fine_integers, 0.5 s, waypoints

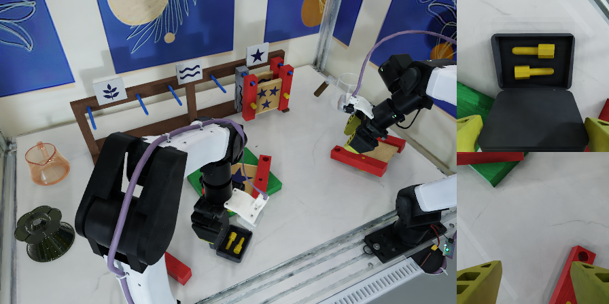R 226 -271 140, 33 44 -83, 77 -63 -3, 55. L 174 105 70, -11 0 -99, -65 76 7, 82. Camera -200 257 693, 65 -29 -70, -41 -91 0
22616,-27093,14048,-25091,-11751,-7396,5477,17386,10542,6997,10595,-28490,-553,8192

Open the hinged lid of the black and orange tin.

22595,-27080,14063,-25082,-11772,-7412,5494,17057,10041,7002,9190,-26920,988,7690
